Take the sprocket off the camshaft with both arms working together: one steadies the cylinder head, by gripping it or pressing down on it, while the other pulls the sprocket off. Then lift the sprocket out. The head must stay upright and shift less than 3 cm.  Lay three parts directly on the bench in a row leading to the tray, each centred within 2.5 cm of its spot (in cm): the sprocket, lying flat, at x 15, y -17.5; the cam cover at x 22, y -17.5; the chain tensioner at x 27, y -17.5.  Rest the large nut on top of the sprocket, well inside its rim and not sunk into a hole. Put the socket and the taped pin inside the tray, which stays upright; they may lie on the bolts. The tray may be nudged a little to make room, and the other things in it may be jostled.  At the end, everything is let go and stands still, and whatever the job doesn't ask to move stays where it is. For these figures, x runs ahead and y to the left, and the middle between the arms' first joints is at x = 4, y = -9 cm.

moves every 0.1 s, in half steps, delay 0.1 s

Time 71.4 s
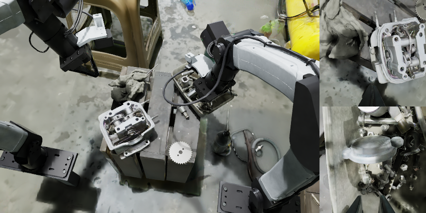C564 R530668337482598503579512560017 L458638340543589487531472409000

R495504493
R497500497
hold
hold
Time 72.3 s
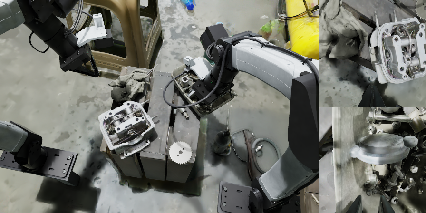C564 R530670336481598500576515564017 L458638340543589487531472409000

R500514504503486501500
R500512504503488501500
R502516504500492500500
R501516502
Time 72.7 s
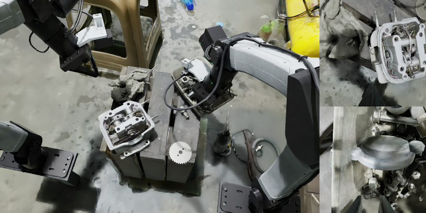C564 R529671336481598499572515568017 L458638340543589487531472409000

R501518502
R499518503
R499518503
R497518503
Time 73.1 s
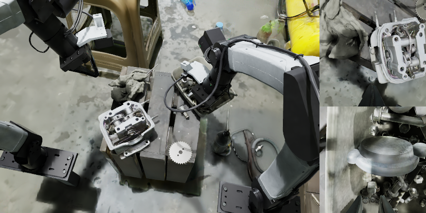C564 R529674336481598499571515569017 L458638340543589487531472409000

R496518502
R494518502
R494516502
R494518502
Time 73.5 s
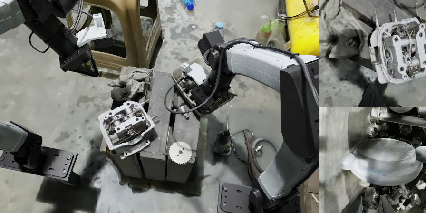C564 R529676337481598499571515569017 L458638340543589487531472409000

R496512502
R498508501
R498504501
R498504501
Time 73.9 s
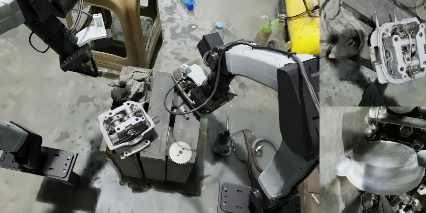C564 R529677337481598499571514569017 L458638340543589487531472409000

R497504499
R497504499
hold
hold
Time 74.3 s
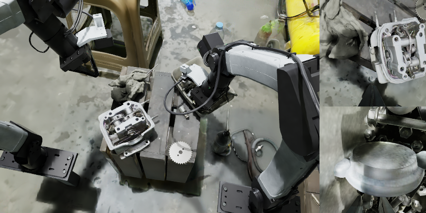C564 R529677337481598499571514569017 L458638340543589487531472409000

hold
hold
hold
R500500500500500500483
R500500500500500500483
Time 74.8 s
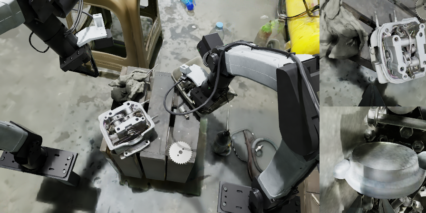C564 R529678337481598499571515569006 L458638340543589487531472409000

R500500500500500500495
R500500500500500500495
R500500500500500500495
R504484498
R506468499
R513444499
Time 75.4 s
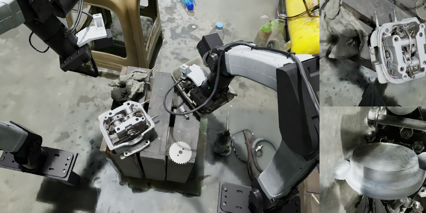C564 R529678336481598498571515568006 L458638340543589487531472409000

R515420504
R509400501507502501495
R506390493509506501495
R491416463507520497495
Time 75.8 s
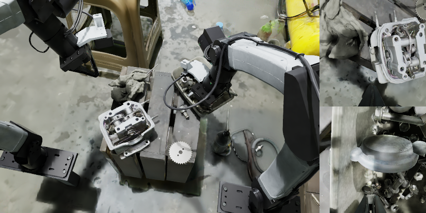C564 R529670336481598498572515568006 L458638340543589487531472409000

R475444441506532493495
R474470444505532491495
R475484441504538490495
R475488447507546491495
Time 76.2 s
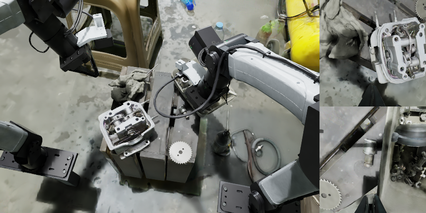C564 R523663326483598501579513560006 L458638340543589487531472409000

R480486458509544492495
R470484456514546492495
R467486458517550493495
R474488463515544494495
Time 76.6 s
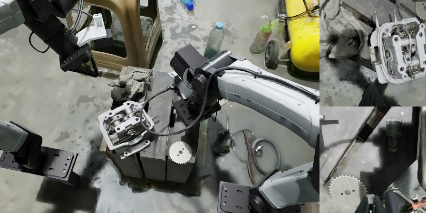C564 R516663315488599504588508547006 L458638340543589487531472409000

R480502467515550494495
R482516468517556493495
R491516480517546493495
R491522484516542496495
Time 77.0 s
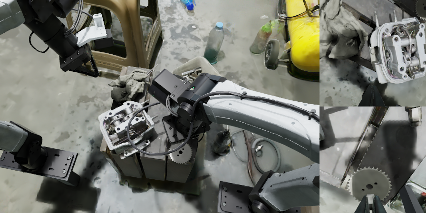C564 R512667305495600508595503531006 L458638340543589487531472409000

R495526498516542497495
R497532499516538496495
R496524502514528496495
R498518510514522498495
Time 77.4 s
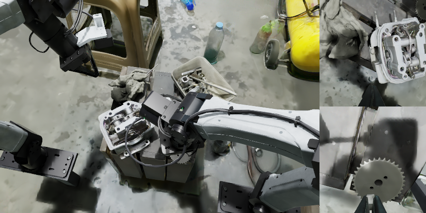C564 R511672302499599510599500515006 L458638340543589487531472409000

R498516516515518500495
R502512514513512499495
R503512516512508497495
R502510519511506500495
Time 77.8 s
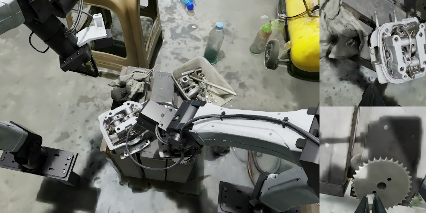C564 R511675301499599512600500509006 L458638340543589487531472409000

R503512516510504498495
R504512516510502498495
R503512516510502498495
R503512516510502498495
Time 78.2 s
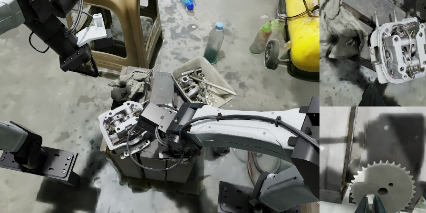C564 R511678301499599512600500508006 L458638340543589487531472409000

R503506516510502498495
R503500516510502498495
R503496516510502498495
R503496516510502498495
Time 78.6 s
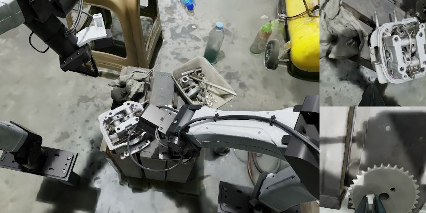C564 R510679301499599512600500508006 L458638340543589487531472409000

R504496516510500498495
R504496516510500498495
R505496513507500497495
R504496509506500498495
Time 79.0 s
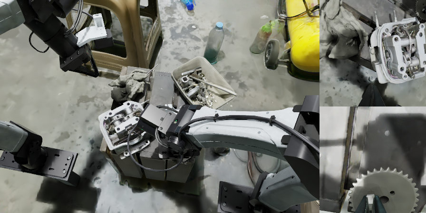C564 R511679303500599515600499507006 L458638340543589487531472409000

R502496506
R501496502
hold
hold
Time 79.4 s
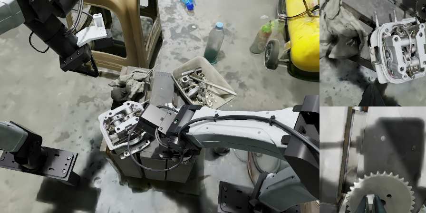C564 R511679303501599517600498507006 L458638340543589487531472409000

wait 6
R498496501
R498496501
R496498502
R496498502
hold
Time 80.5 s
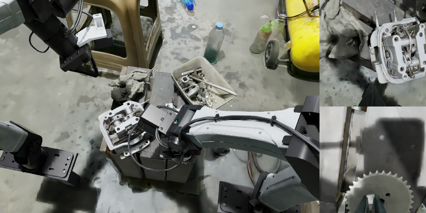C564 R511679303501599516600498507006 L458638340543589487531472409000

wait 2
R496498502501500502526
R496498502501500502526
R496498502501500502519
hold
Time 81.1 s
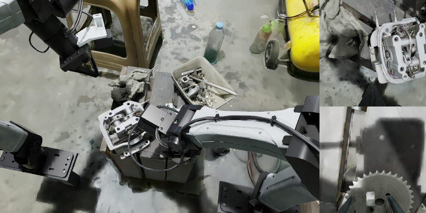C564 R511679303501599516600498507031 L458638340543589487531472409000

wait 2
R498474501499512503500
R498448501498522505500
R502420506495536509500
R512410508492546508500
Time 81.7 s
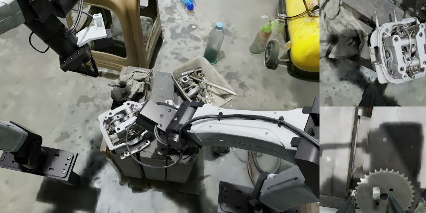C564 R508671305497598518600503501031 L458638340543589487531472409000

R531426522486554504500
R545446535483558501500
R554474551482556499500
R555490557485550500500
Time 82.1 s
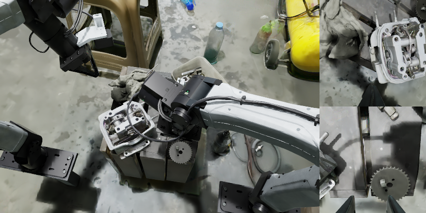C564 R511659313495598516596509474031 L458638340543589487531472409000

R543504549485538500500
R538512553485536500500
R534514559486534502500
R532512560488534503500
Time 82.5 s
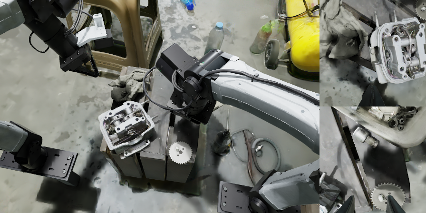C564 R518657323495599514588510454031 L458638340543589487531472409000

R532510565489534505500
R530510559489532505500
R526512556486532504500
R520514537488524503500
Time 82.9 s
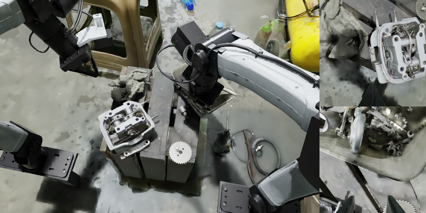C564 R522656334494599513580513441031 L458638340543589487531472409000

R512518528487520501500
R509520522487518501500
R508522525489518500500
R510522524489518500500
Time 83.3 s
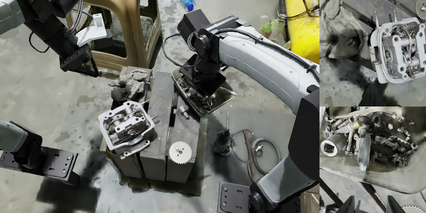C564 R523656341493599512573513433031 L458638340543589487531472409000

R510522518489516500500
R507520517490516502500
R508520514492514501500
R508522514491514499500
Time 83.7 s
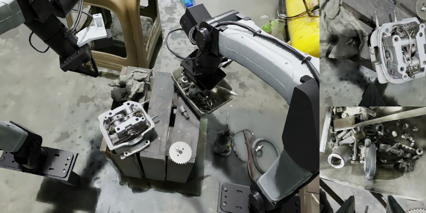C564 R524656344492599511569514428031 L458638340543589487531472409000

R506522515491512499500
R505522511491510499500
R506520504491508499500
R508520499491506499500
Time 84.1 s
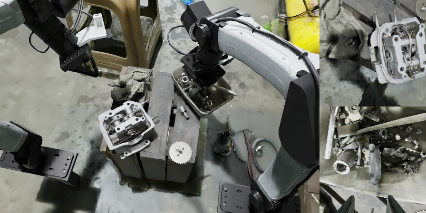C564 R524657346492599511566514426031 L458638340543589487531472409000

R506520499491506499500
R508520499490506498500
R506520499492506497500
R506518498493504499500
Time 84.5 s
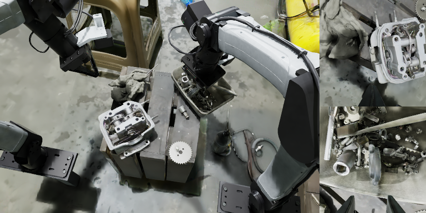C564 R524658346492599510565512425031 L458638340543589487531472409000

R505510496
R503504497
R503504497
R500504496
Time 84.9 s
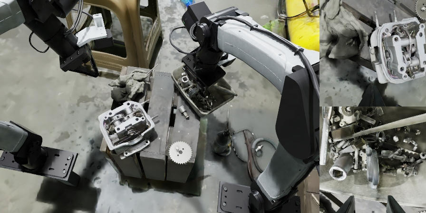C564 R525659346492599508564511424031 L458638340543589487531472409000

R501504497
R501504497
R501504497
R501504497
R501504497
R501502497
R501502497
R501502497
R501502497
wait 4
R503518503
R505536507500498500500
R505546511
R499546518
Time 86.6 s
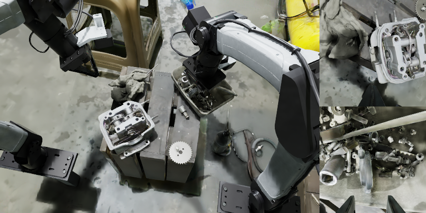C564 R526664344494600505564508423031 L458638340543589487531472409000

R493526520507496501500
R492522521508496503500
R492520521508496503500
R492522517507496501500
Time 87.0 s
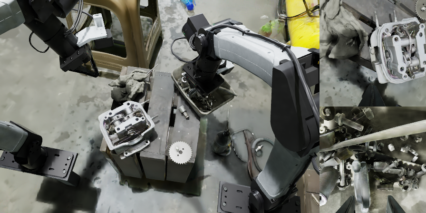C564 R526669346494600505564508423031 L458638340543589487531472409000

R493516514505496502500
R495512513507496501500
R493512514507496501500
R494516511505496502500
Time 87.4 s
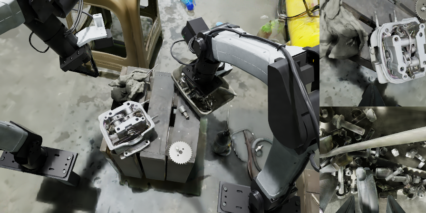C564 R526672346493600506564509423031 L458638340543589487531472409000

R495516513505496502500
R494516511504496500500
R494510511505496502500
R494504511505496502500
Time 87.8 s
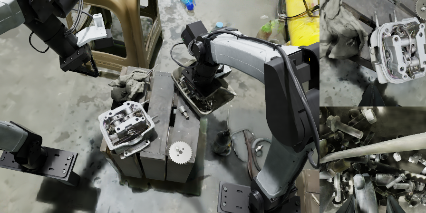C564 R525674346494600506564508423031 L458638340543589487531472409000

R494500511505496502500
R494498511504496500500
R495498509
R495498509504496500500
R496496510504496500500
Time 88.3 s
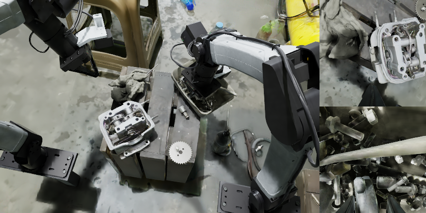C564 R525675347493600506564509424031 L458638340543589487531472409000

R495496509
R496496506
R498496505
R501496506
